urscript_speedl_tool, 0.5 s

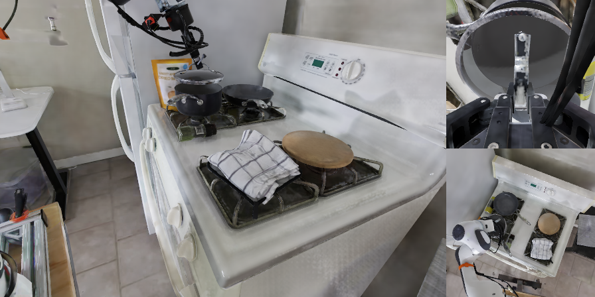R -75 143 755, 38 92 7, -21 1 98, 16. Camera 343, 2 52 85, 100 -4 0

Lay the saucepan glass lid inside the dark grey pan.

speedl(in_tool([-0.006, 0.003, 0.002, -0.01, 0.00, -0.01]), a=5)
rq_move(254)
